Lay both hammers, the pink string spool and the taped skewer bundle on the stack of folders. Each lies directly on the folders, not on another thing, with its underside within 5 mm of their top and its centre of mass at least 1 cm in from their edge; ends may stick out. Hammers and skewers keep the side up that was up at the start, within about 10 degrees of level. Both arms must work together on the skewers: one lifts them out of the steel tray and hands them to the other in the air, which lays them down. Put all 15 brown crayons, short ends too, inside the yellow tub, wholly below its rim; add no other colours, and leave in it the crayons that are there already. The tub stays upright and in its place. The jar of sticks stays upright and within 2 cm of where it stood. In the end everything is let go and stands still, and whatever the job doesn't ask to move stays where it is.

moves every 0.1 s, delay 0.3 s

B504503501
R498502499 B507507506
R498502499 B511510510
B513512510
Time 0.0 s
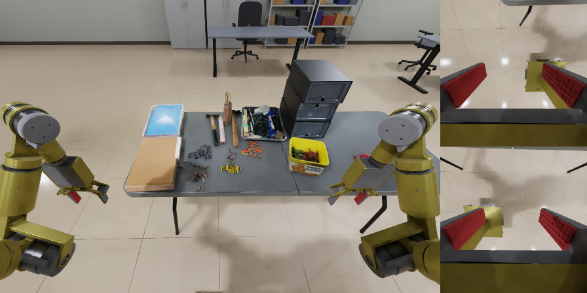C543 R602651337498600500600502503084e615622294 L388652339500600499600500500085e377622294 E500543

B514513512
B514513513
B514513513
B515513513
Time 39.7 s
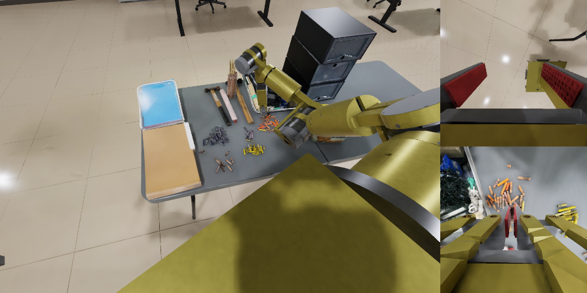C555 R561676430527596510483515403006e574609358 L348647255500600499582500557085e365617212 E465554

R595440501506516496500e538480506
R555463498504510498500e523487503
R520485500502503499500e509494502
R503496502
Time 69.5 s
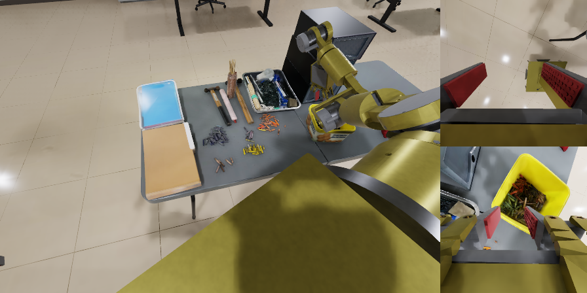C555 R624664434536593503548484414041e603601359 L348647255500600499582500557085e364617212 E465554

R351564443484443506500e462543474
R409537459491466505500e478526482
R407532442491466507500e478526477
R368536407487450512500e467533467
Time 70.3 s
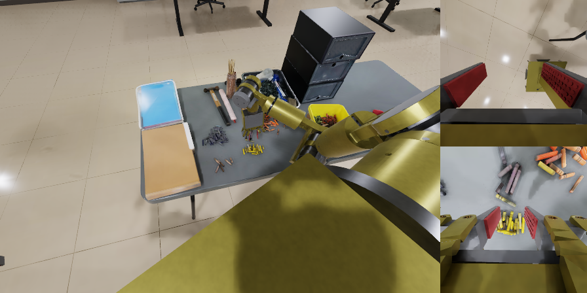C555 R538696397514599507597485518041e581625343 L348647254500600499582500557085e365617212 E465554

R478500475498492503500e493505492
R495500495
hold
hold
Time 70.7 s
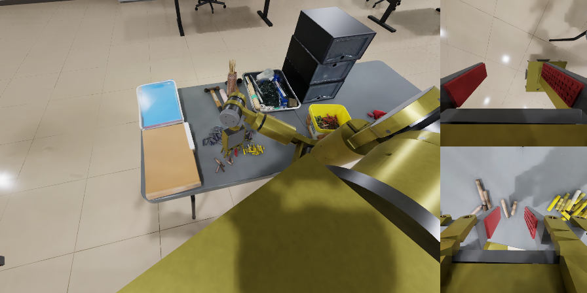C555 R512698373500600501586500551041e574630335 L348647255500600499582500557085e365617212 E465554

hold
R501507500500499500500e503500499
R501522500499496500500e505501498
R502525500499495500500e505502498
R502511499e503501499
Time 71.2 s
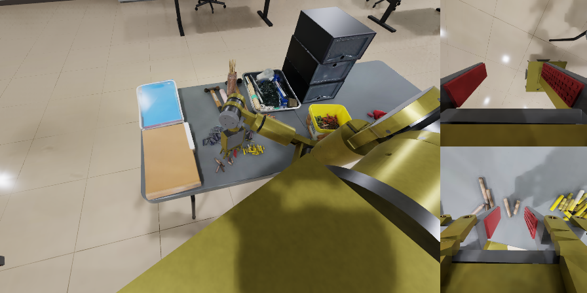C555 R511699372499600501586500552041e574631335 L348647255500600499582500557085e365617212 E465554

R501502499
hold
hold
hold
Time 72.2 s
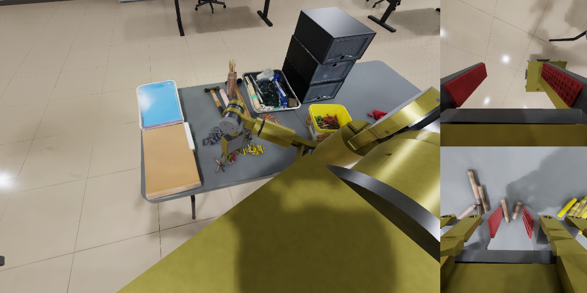C555 R512706372500600500583500555035e576631334 L348647255500600499582500557085e365617212 E465554

R500499500500500500489
R500500500500500500491
R500494500500500500493
R500488501500500500495
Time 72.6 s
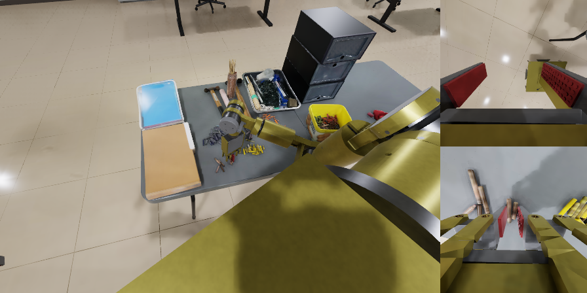C555 R511706372499600500583500556015e576631334 L348647255500600499582500557085e365617212 E465554

R499489501500500500495
R499494500500500500504
R500498500
hold
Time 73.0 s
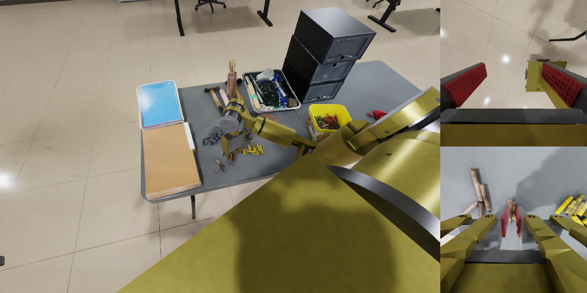C555 R512703372500600500583500556012e575631335 L348647255500600499582500557085e365617212 E465554

hold
R510498516502504498500e502497504
R540489558507513493500e507488518
R579472604512525488500e513475535
R614449629515536486500e519462545
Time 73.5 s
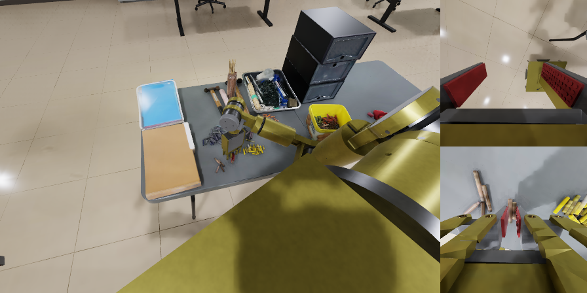C555 R512702372500600500583500556012e575631335 L348647255500600499582500557085e365617212 E465554

R573463578510523492500e512475528
R584451569510527494500e515470528
R630425582512542493500e523453537
R584448549507527496500e515468524
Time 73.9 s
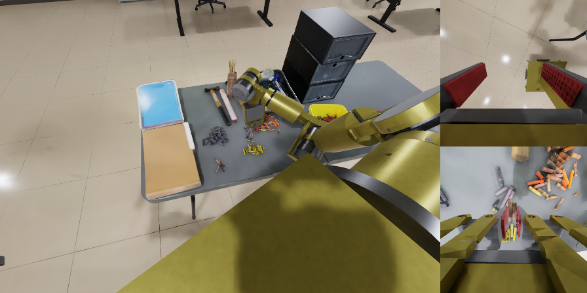C555 R546689412519597513596479520013e581619349 L348647255500600499582500557085e364617212 E465554

R577450530505526500500e515468520
R601439524506535502500e522459521
R590445513506532503500e523462516
R551468502503519503500e514476509
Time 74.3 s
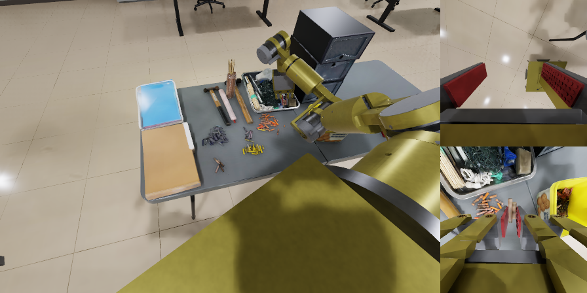C555 R581668435531594514594472478013e587607359 L348647254500600499582500557085e364617212 E465554

R518488500501507501500e505491503
R503498500
hold
hold
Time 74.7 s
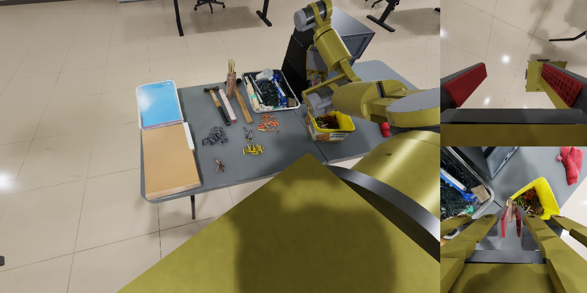C555 R616648441533594507577478440013e595593366 L348647255500600499582500557085e364617212 E465554

hold
R508514496499503500500e503504497
R527549484497509500500e509516489
R550584466494515499500e516528480
R565598448493519498500e520531474
R563585443494518497500e520527474
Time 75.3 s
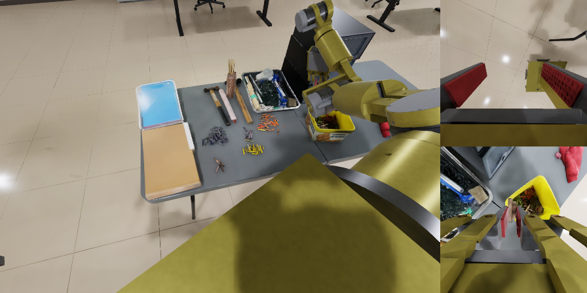C555 R618653439532594505574478437013e596595364 L348647254500600499582500557085e364617212 E465554

R545556456496512497500e514518482
R519521481498504499500e506507492
R503504496
hold
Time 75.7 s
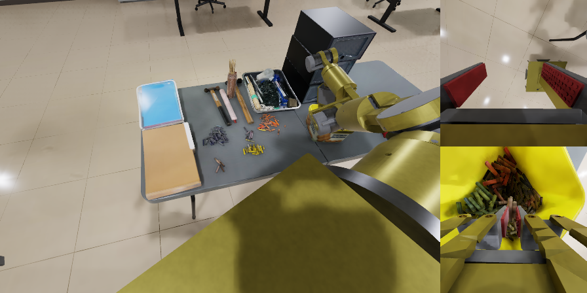C555 R642689419534593488556470423012e603605356 L348647255500600499582500557085e364617212 E465554

hold
hold
hold
R500499500500500500524
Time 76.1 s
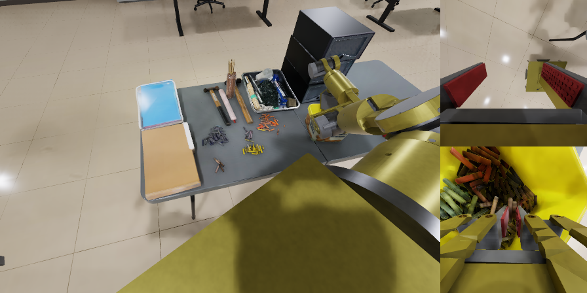C555 R645692417534593487554469422012e604607354 L348647254500600499582500557085e364617212 E465554

R500499500500500500524
R500499500500500500518
hold
hold
hold
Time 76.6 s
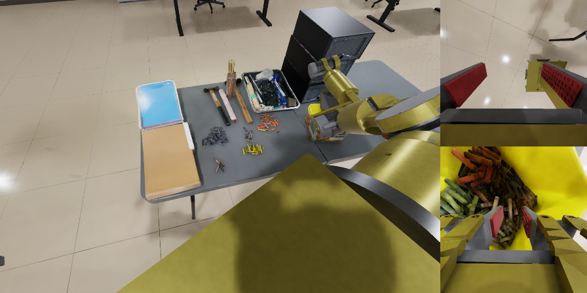C555 R645692417534593487554469422033e604607354 L348647254500600499582500557085e364617212 E465554

R487485508500499501500e498492507
R459450521499498504500e496474521
R444423525498497505500e495460529
R458434518498497503500e496465523
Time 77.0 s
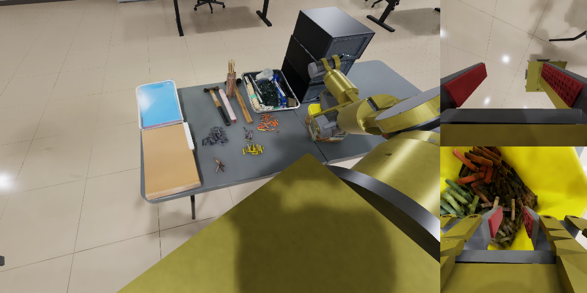C555 R644691417534593487555469422035e604606355 L348647255500600499582500557085e364617212 E465554

R483470508e499484510
R498494502
hold
hold
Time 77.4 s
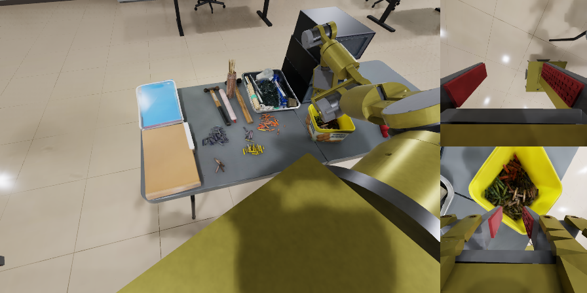C555 R626666426529595486559471425035e602594363 L348647254500600499582500557085e364617212 E465554

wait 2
R489505502500495500500e496506498
R457520504498483499500e484518496
R414539501496468500500e469531492
R369555487494454503500e456543484
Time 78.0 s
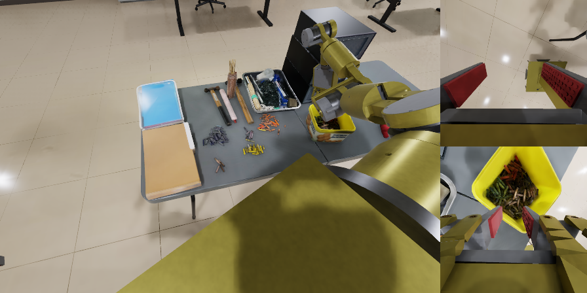C555 R625666425529595486560470426035e601595363 L348647255500600499582500557085e364617212 E465554

R337561462493447508500e449548475
R397537469495469506500e469529482
R391531449495468509500e468527478
R343532414494454516500e456536465
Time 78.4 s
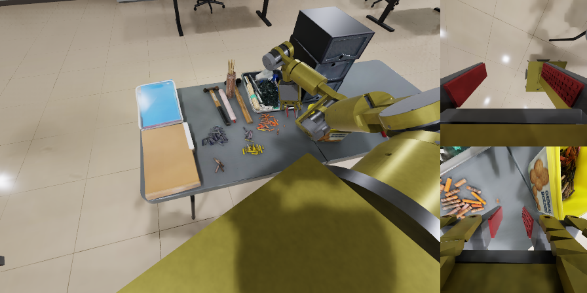C555 R582683423532595497590469469035e588607359 L348647254500600499582500557085e364617212 E465554

R400519437495472510500e471522476
R416508434495476510500e474517477
R399501418495471515500e470519471
R428498435496480511500e479513477
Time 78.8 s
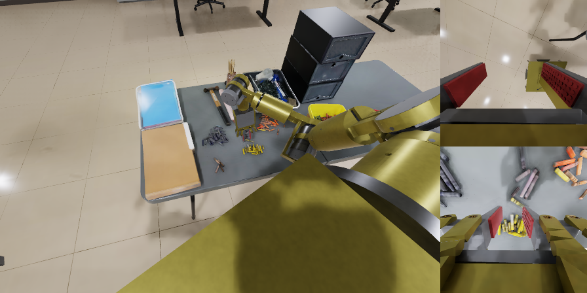C555 R529698398516599503596484524035e572621348 L347647254500600499582500558085e364617212 E465554

R472498473498492504500e491505491
R495499495
hold
hold
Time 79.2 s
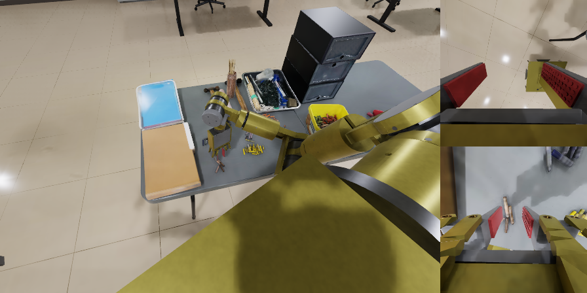C555 R497698373500600500585500553035e563626340 L348647254500600499582500557085e364617212 E465554

hold
R500508500e502502498
R501523500e504504495
R503525500e505504495
R503513499e503502497
R501503500
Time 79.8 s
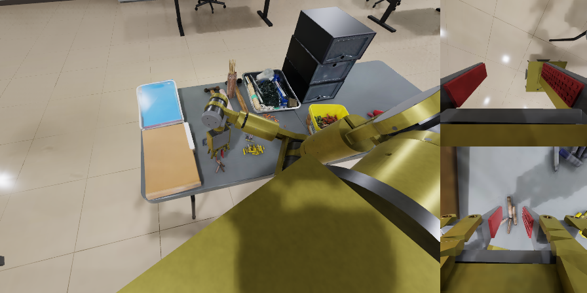C555 R496699372499600500584500554035e562627339 L348647254500600499582500557085e364617212 E465554

hold
hold
hold
R500500500500500500494
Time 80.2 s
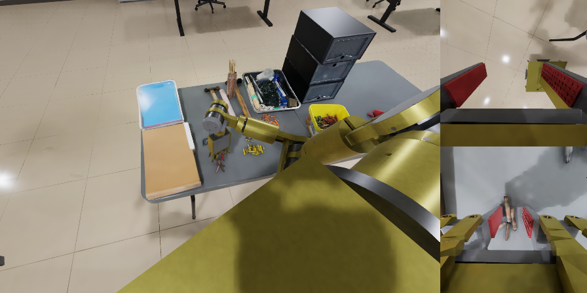C555 R497705372500600500585500553035e563628338 L348647254500600499582500557085e364617212 E465554

R500501500500500500494
R500501500500500500488
R500499500501500500488
R500499500501500500488
R500500499500500500490
R500500500500500500492
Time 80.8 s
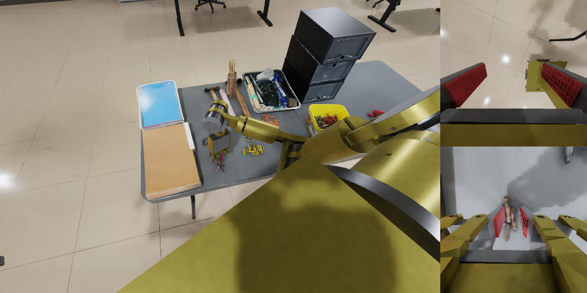C555 R497706372500600500585500553026e563628338 L348647254500600499582500557085e364617212 E465554

R500500500500500500493
R501494500500500500495
R500487500500500500495
R499489500500500500504
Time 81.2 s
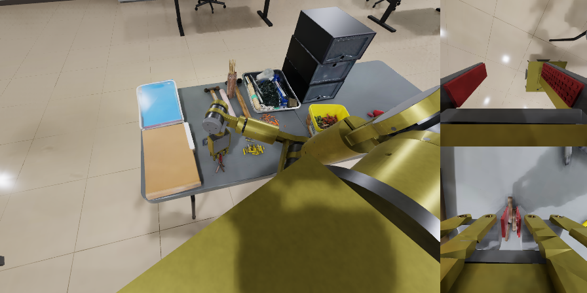C555 R497705373500600501584500554012e563628338 L348647254500600499582500557085e364617212 E465554

R499495500
hold
hold
hold
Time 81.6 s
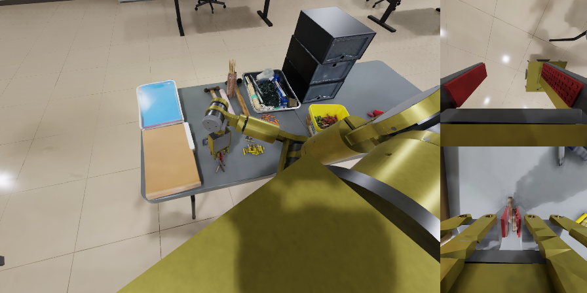C555 R498703372500600501584499554012e563628338 L348647254500600499582500557085e364617212 E465554

R512499516502504499500e504498503
R544494556507515494500e512493513
R586482598513528489500e521485524
R626465622517538486500e531478531
R583474574511524491500e520485519
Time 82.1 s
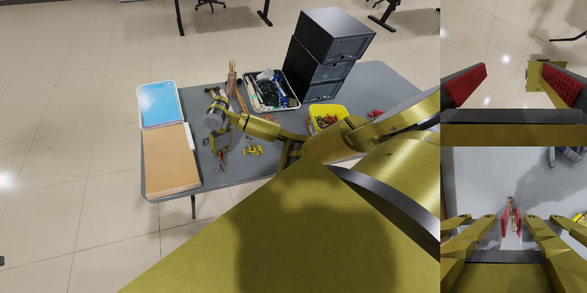C555 R502702378502600503587497549012e565627340 L348647254500600499582500557085e364617212 E465554

R594463564512526492500e522483518
R651436584518542488500e534472526
R601455551511528493500e522480518
R594454531510526495500e521480515
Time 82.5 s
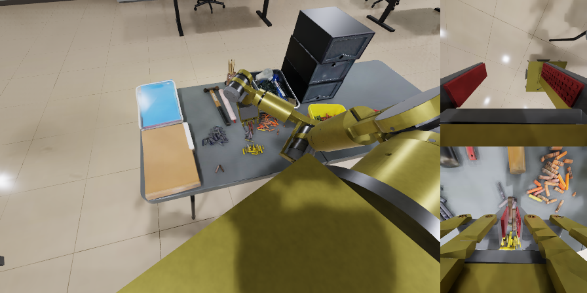C555 R544690418523596517597476504012e575619349 L347647254500600499582500558085e364617212 E465554

R626438528513536493500e528474517
R616440515512534494500e527474515
R566464503507519497500e516484508
R524487501503507500500e506494503
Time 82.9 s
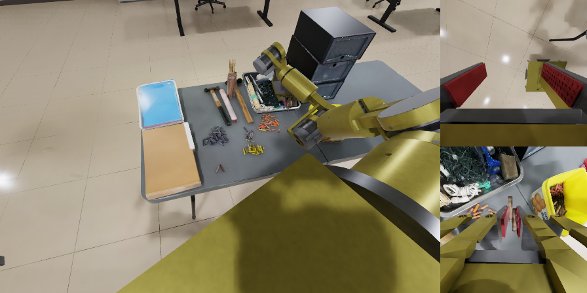C555 R595667439544588518582469453012e585611356 L348647254500600499582500557085e364617212 E465554

R504498500
hold
hold
hold
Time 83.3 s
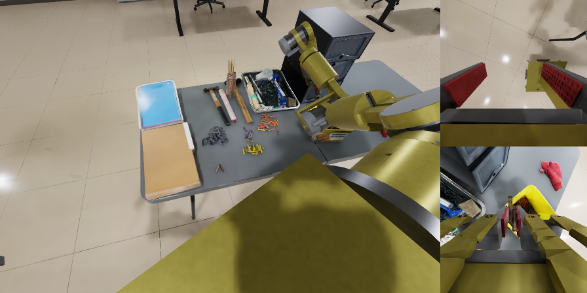C555 R621654441551585514566471431012e592605360 L348647254500600499582500557085e364617212 E465554

R515525493500508504500e507503496
R547579473501526514500e522510486
R566612450502541520500e533515478
R552586454503535515500e527511481
R525535476501515505500e513505491
R505506494
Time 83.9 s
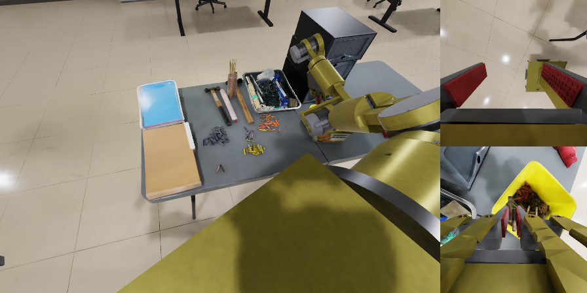C555 R632676434540591504549482414012e597607356 L348647255500600499582500557085e364617212 E465554

hold
hold
hold
hold
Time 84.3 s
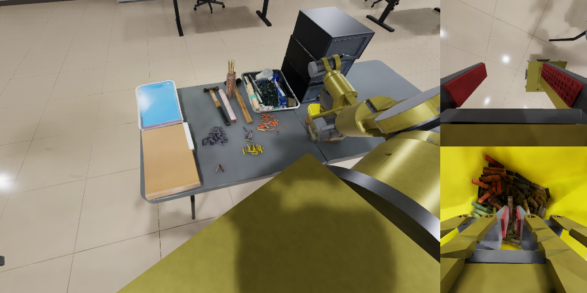C555 R642692424532595497530487405012e603610352 L348647254500600499582500557085e364617212 E465554

R500499499500500500536
R500499499500500500536
R500500500500500500528
R500499500500500501509
hold
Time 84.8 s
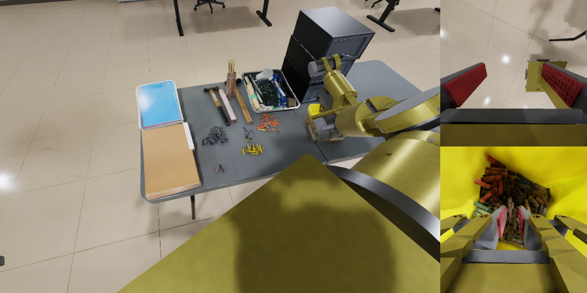C555 R642692424532595497530487405029e603610352 L348647254500600499582500557085e364617212 E465554

hold
R487485508500501499500e494494508
R461448524502503496500e483480522
R446420533504503494500e476470530
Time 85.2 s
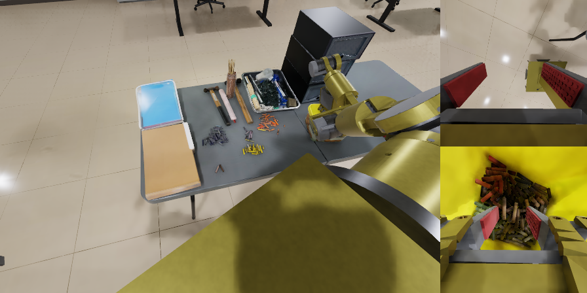C555 R642692424532595498530487405047e603609353 L348647254500600499582500557085e364617212 E465554

R458431526504502494500e480473524
R481467513502501498500e491486511
R495493503
hold
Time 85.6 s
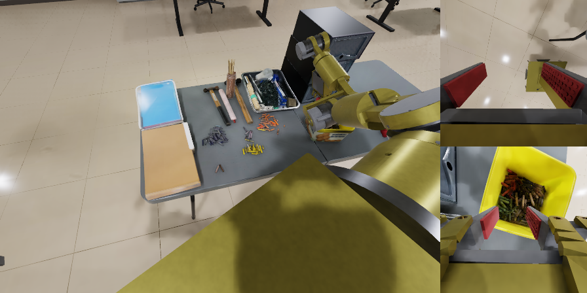C555 R627669433538593499525488404047e597602360 L348647254500600499582500557085e365617212 E465554

hold
hold
hold
R488505500499495499500e497506497
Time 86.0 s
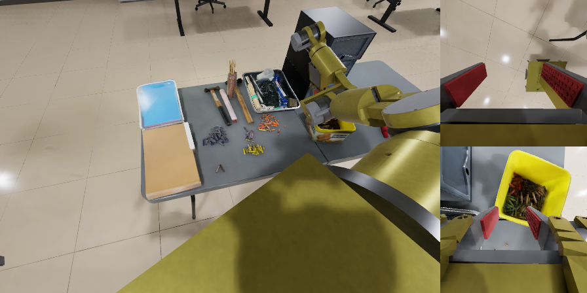C555 R624664435539592499524489404047e594600362 L348647254500600499582500557085e364617212 E465554

R453521498497484499500e486519492
R407542489494470500500e472534483
R364559468490458503500e461544473
R411539473493474503500e475527482
R399540453492472505500e473528476
R344552411488455511500e461541458
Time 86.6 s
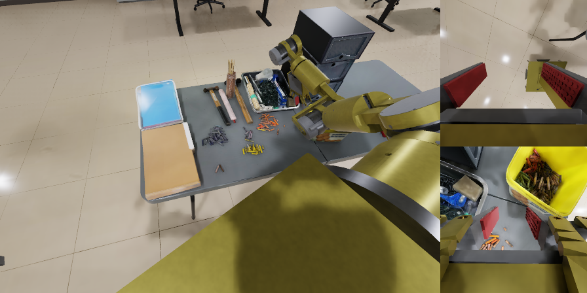C555 R595676433538592506554483417047e587608358 L348647254500600499582500557085e364617212 E465554

R395535432491471509500e474528469
R405522421492474510500e476523468
R376517386489464516500e469527456
R423509422492478511500e479516471
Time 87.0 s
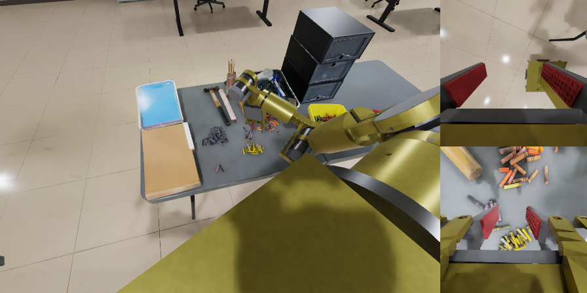C555 R544695408524597510589482457047e573623345 L348647254500600499582500558085e364617212 E465554

R447500440494485509500e485510478
R453497444495486508500e486508480
R476498469497493504500e492504489
R496500495
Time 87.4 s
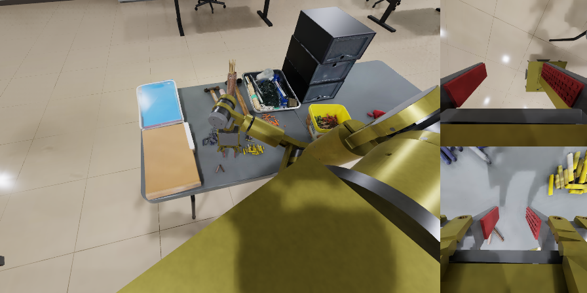C555 R507700374505600504600495494047e565631332 L348647255500600499582500557085e364617212 E465554

hold
hold
hold
R500507500e501501499
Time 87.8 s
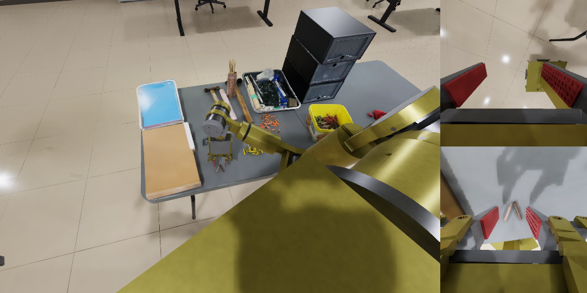C555 R498699364499600501600501503047e561633328 L348647254500600499582500557085e364617212 E465554

R501521501e504502497
R502523500e505503496
R503512499e503501498
R501502500
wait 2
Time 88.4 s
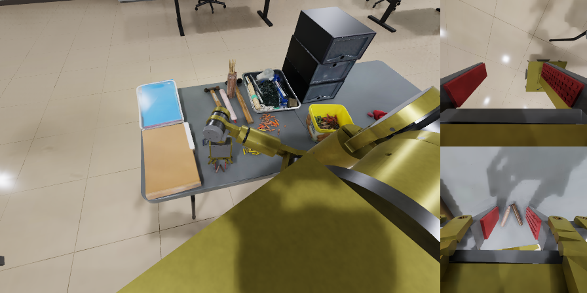C555 R498706364499600500600501503047e563634327 L348647254500600499582500557085e364617212 E465554

hold
R500501500500500500494
R500501500500500500494
R500500500500500500488
R500499500500500500488
R500498500500500500488
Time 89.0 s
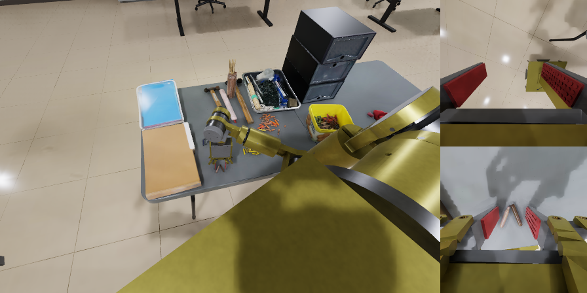C555 R498706364499600500600501503043e563634327 L348647254500600499582500557085e364617212 E465554

R500498500500500500488
R500500500500500500488
R500501500500500500488
R500500500500500500491
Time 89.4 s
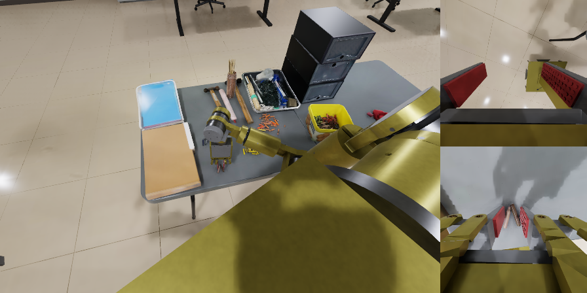C555 R499706364500600501600500503025e563634327 L348647254500600499582500557085e364617212 E465554

R500500500500500500493
R500494500500500500495
R500488500500500500495
R499489500500500500504
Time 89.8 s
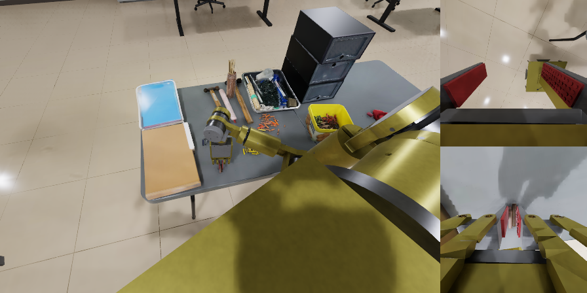C555 R499706364500600501600500503013e563634327 L348647254500600499582500557085e364617212 E465554

R499495500
hold
hold
hold
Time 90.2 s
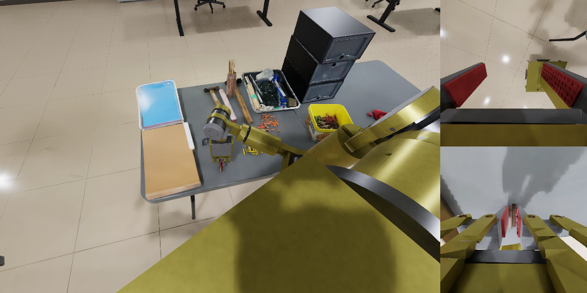C555 R499703364500600501600500503012e563633328 L348647254500600499582500557085e364617212 E465554

R511499516502502498500e503498504
R543493556507509493500e511493516
R586480601514517487500e521486530
R624460627518524483500e529479539
R580471576510515490500e518486524
